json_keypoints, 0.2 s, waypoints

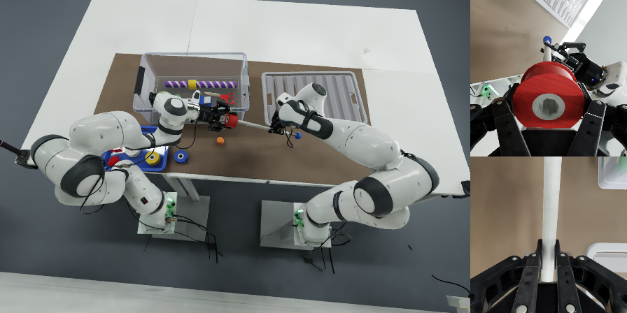R 364 -151 134, -4 40 -92, 99 12 1, 17. L 341 39 228, 6 -92 -39, 54 -30 79, 69. Camera -240 -4 1171, 39 2 -92, 7 -100 1
{"right": {"points": [368.0, -198.3, 244.2, 345.6, -153.1, 133.8, 381.8, -148.8, 134.3]}, "left": {"points": [334.1, 149.1, 275.3, 365.1, 25.4, 263.6, 316.7, 52.3, 193.3]}}

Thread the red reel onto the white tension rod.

{"right": {"points": [367.8, -198.5, 244.0, 353.5, -152.1, 133.8, 373.8, -149.7, 134.0]}, "left": {"points": [342.3, 130.9, 263.4, 364.0, 13.9, 233.6, 337.1, 29.7, 194.5]}}
